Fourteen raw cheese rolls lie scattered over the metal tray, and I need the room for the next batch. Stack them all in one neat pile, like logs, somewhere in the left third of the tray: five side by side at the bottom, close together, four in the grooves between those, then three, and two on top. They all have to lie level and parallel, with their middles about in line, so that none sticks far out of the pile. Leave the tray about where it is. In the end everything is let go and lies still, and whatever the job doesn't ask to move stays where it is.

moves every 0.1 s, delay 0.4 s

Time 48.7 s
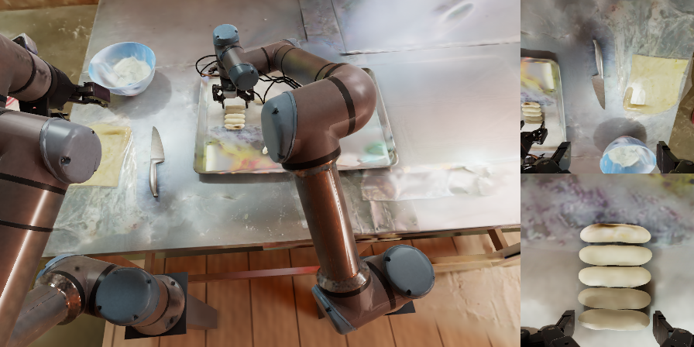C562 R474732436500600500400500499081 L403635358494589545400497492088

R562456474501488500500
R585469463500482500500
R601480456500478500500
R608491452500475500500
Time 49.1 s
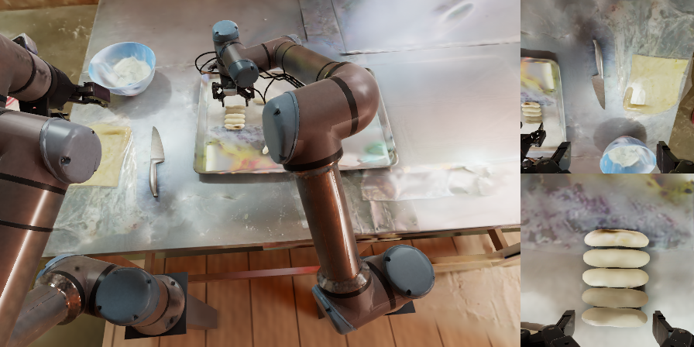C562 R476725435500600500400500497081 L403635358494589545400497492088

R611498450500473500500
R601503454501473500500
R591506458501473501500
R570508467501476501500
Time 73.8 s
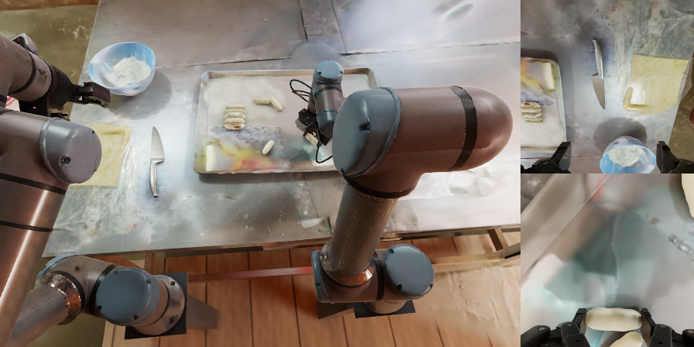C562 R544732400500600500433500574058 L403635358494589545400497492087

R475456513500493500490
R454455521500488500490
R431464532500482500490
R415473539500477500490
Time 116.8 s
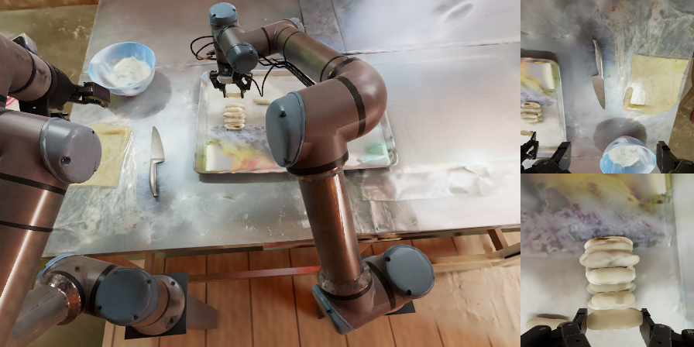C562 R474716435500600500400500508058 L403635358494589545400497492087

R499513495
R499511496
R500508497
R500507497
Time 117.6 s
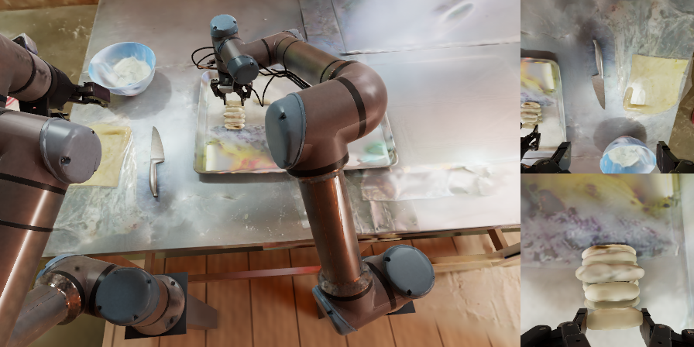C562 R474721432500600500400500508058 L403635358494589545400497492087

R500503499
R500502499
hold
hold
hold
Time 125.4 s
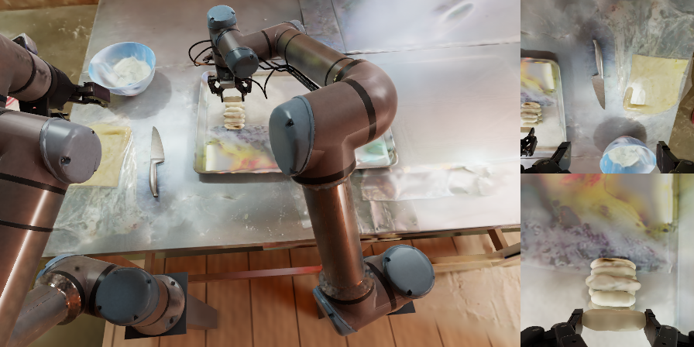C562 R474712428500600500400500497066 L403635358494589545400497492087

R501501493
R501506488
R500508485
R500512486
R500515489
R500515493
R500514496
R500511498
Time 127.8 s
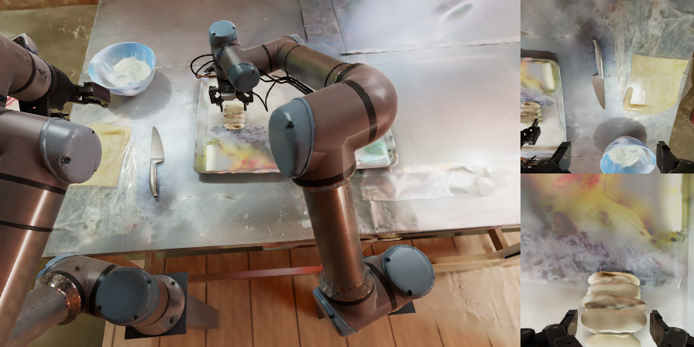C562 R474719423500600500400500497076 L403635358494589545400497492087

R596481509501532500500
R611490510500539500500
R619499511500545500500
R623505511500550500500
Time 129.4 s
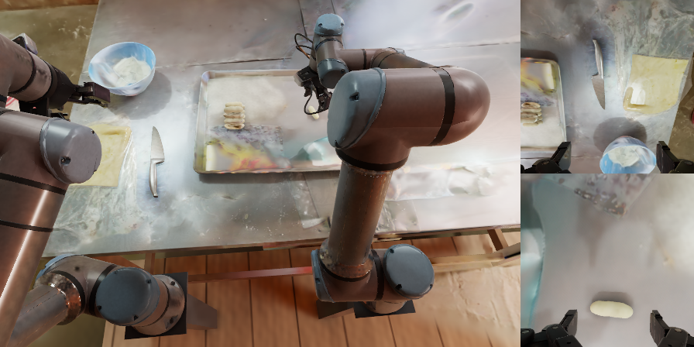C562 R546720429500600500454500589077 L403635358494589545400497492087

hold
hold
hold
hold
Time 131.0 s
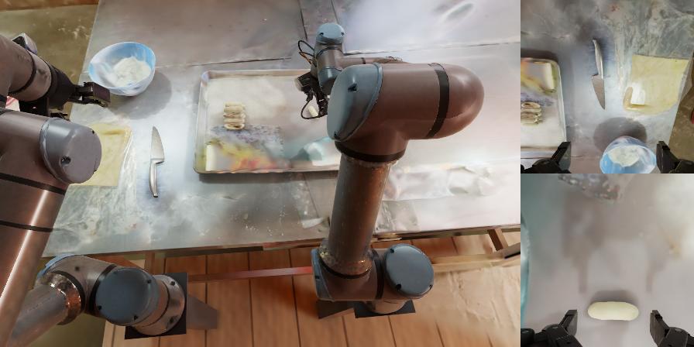C562 R547728430500600500458500591077 L403635358494589545400497492087

R499502500
hold
hold
hold
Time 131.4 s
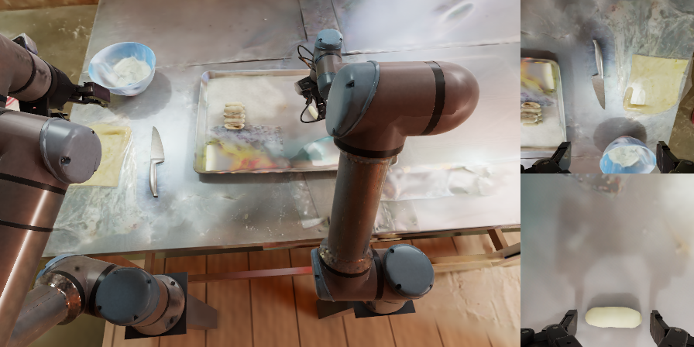C562 R547732430500600500458500591077 L403635358494589545400497492087

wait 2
R500499500500500500460
R500499500500499500460
R500499500500499500460
hold
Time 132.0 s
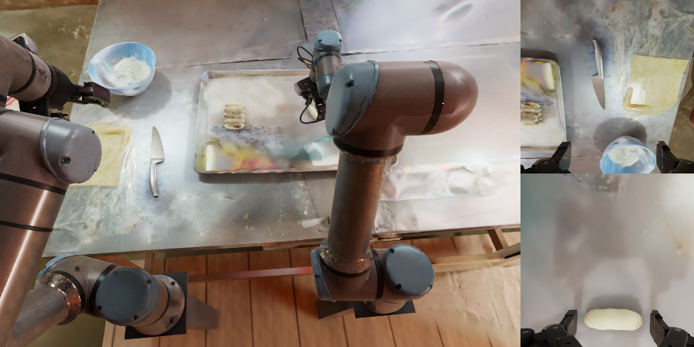C562 R547732430500600500458500591077 L403635358494589545400497492087

R500499500500500500460
R500498500500500500460
R500493500500500500460
R500487501500500500460
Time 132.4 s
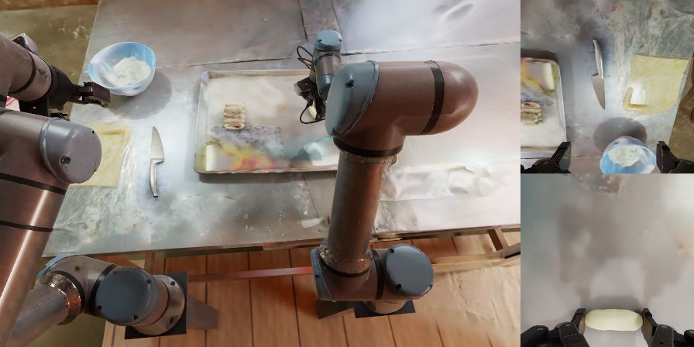C562 R547732430500600500458500591059 L403635358494589545400497492087

R500472501500499500490
R499459501500497500490
R485444501500490500490
R470434501500484500490
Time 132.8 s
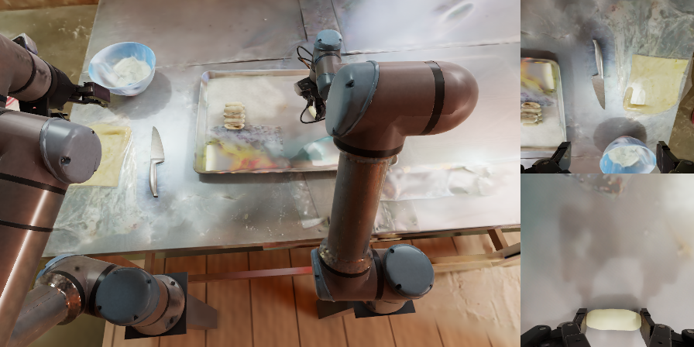C562 R547731430500600500457500590058 L403635358494589545400497492087

R443440502500475500490
R421450503500469500490
R404465503500463500490
R393477504500459501490
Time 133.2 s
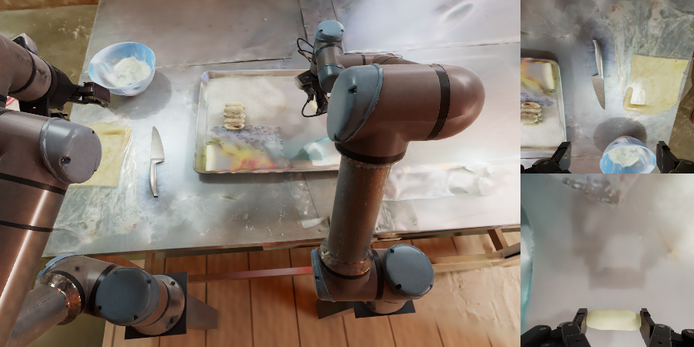C562 R544719430500600500451500587058 L403635358494589545400497492087

R387490503500456500490
R383497503500454500490
R385503503500454500490
R387506503500454500490
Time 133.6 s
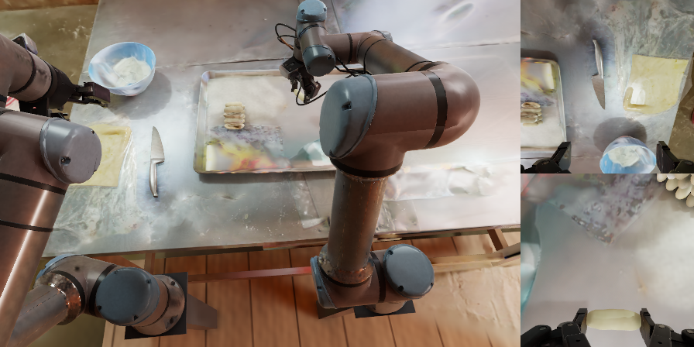C562 R523708431500600500428500570058 L403635358494589545400497492087

R400509503500457500490
R412511502500459500490
R433512502499464500490
R450512501499469500490
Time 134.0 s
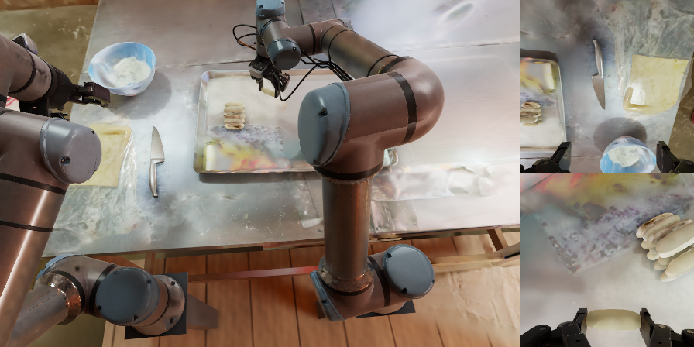C562 R495707433500600500407500538058 L403635358494589545400497492087

R468510500499478500490
R481508500500486500490
R490506500500492500490
R495505500500496500490
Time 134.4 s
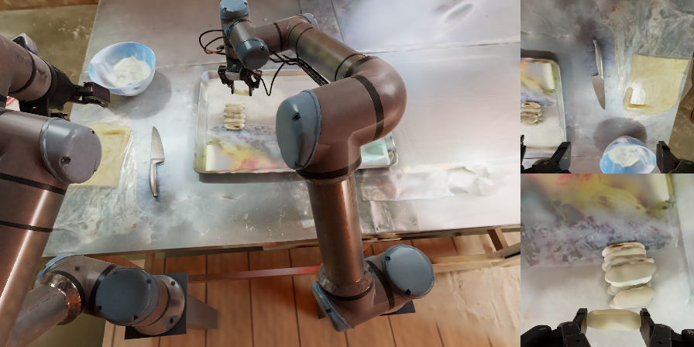C562 R478709434500600500400500507058 L403635358494589545400497492087

R498504500
R499503501
R499503500
R500502500
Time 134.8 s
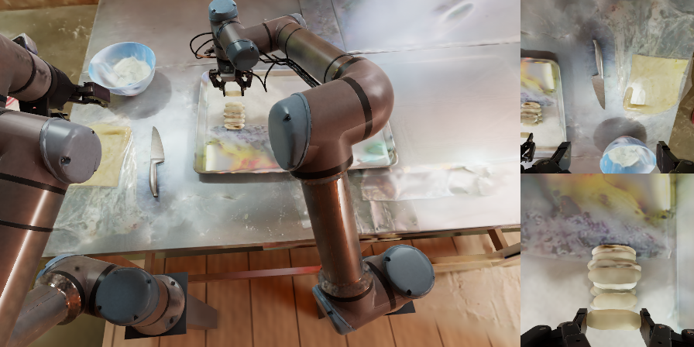C562 R474710433500600500400500498058 L403635358494589545400497492087

hold
hold
hold
hold
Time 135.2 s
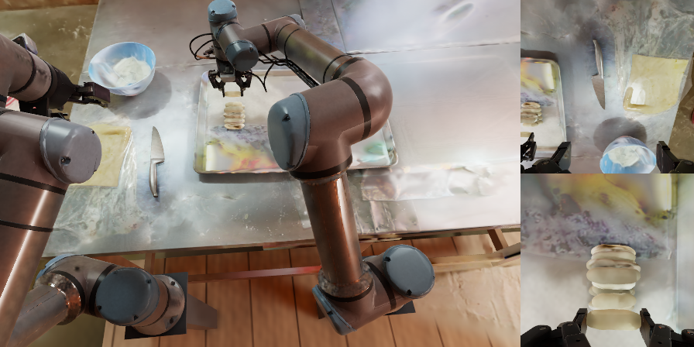C562 R474711434500600500400500497058 L403635358494589545400497492087

R501502497
R501503494
R501508490
R500511487
R500513488
R500515490
R500514493
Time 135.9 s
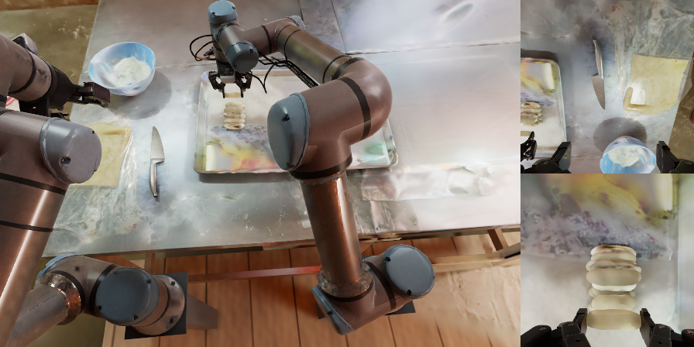C562 R474712433500600500400500498058 L403635358494589545400497492087

R500513495
R500510497
R500508497
R500505498
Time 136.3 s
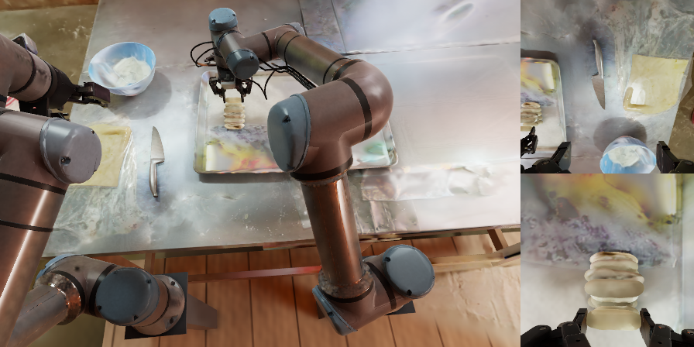C562 R474716430500600500400500498058 L403635358494589545400497492087

R499504498
R499502499
hold
hold
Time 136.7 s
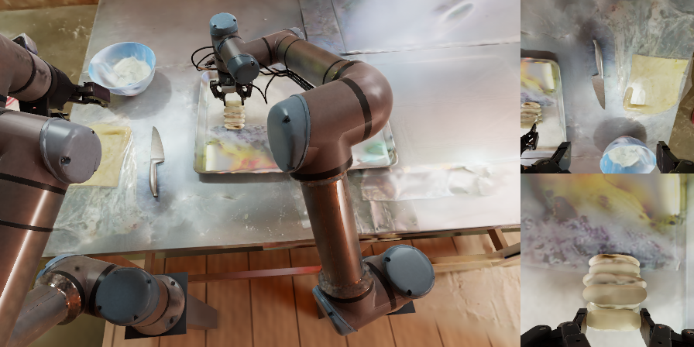C562 R474718429500600500400500498058 L403635358494589545400497492087

R500500500500500500530
R500500500500500500530
R500500500500500500530
R500499500500500500530
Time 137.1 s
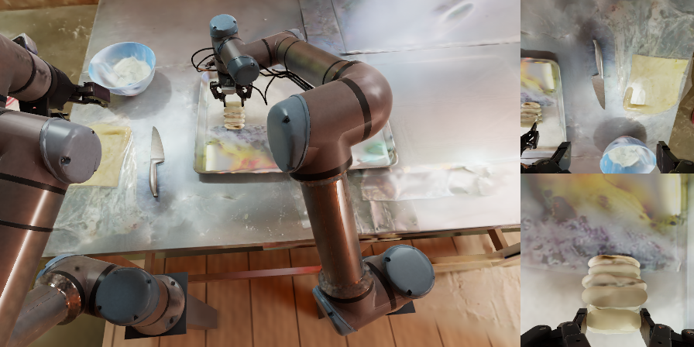C562 R474719429500600500400500498058 L403635358494589545400497492087

R500494500500500500522
R500488500500500500507
R500474501
R500459502
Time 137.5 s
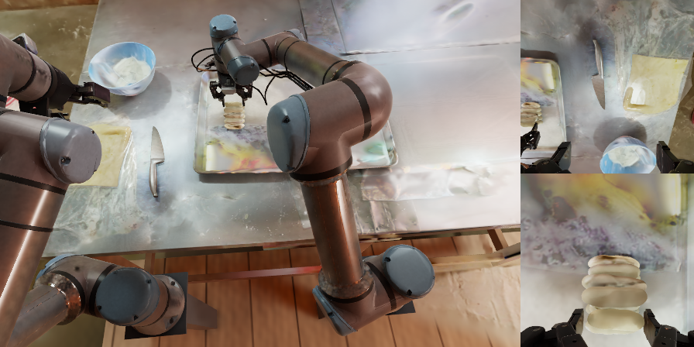C562 R474719429500600500400500498080 L403635358494589545400497492087

R503442508
R506430514
R511431522
R515435529
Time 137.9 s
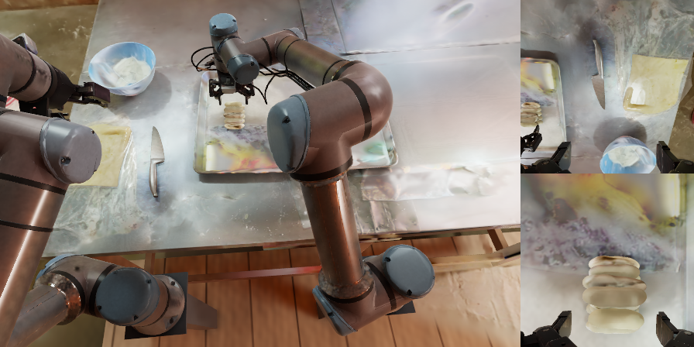C562 R474714429500600500400500498087 L403635358494589545400497492087

R515449529
R514461526
R510476519
R507487512
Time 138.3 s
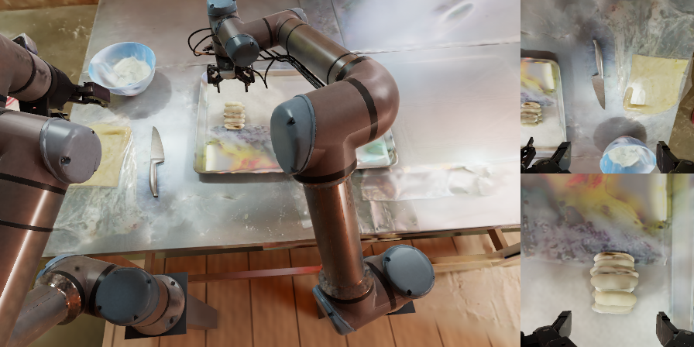C562 R476699433500600500400500498087 L403635358494589545400497492087

R504493507
R502497504
R502498502
R501499501
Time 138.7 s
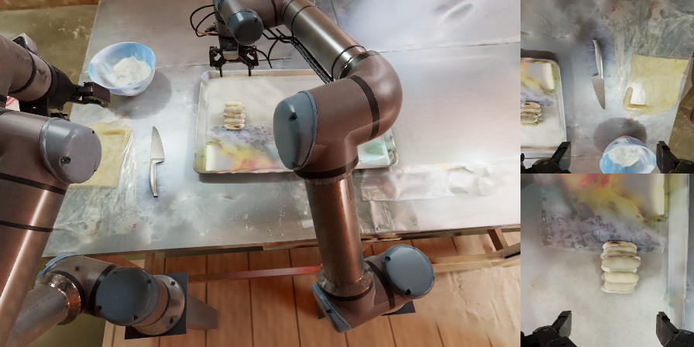C562 R478692438500600500400500498087 L403635358494589545400497492087

hold
hold
hold
hold
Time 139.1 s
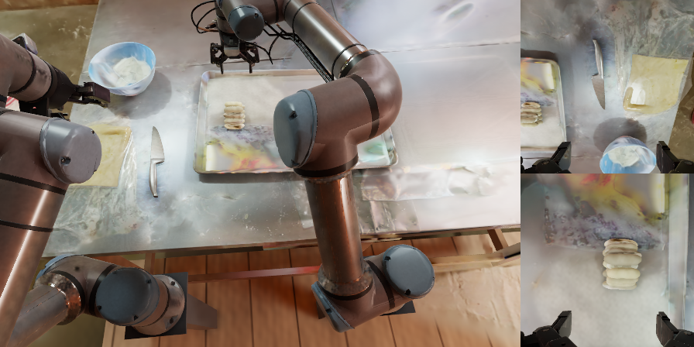C562 R479691439500600500400500498087 L403635358494589545400497492087

hold
hold
hold
hold
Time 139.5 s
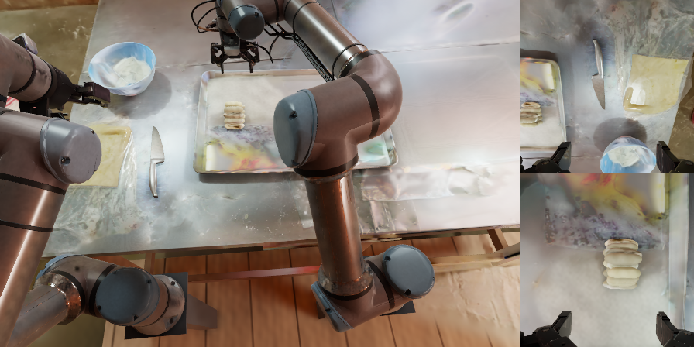C562 R479691439500600500400500498087 L403635358494589545400497492087

hold
hold
hold
hold
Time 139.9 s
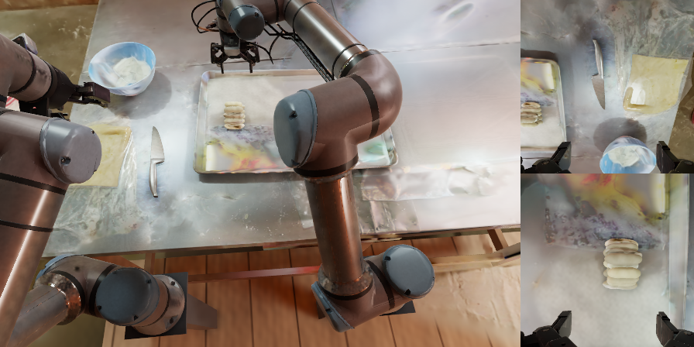C562 R479691439500600500400500498087 L403635358494589545400497492087

hold
hold
hold
hold
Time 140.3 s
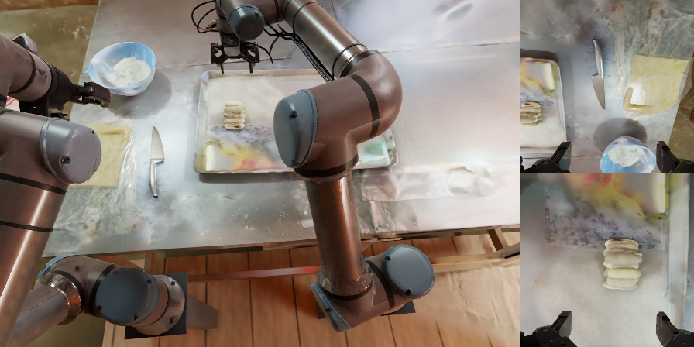C562 R479691439500600500400500498087 L403635358494589545400497492087

done
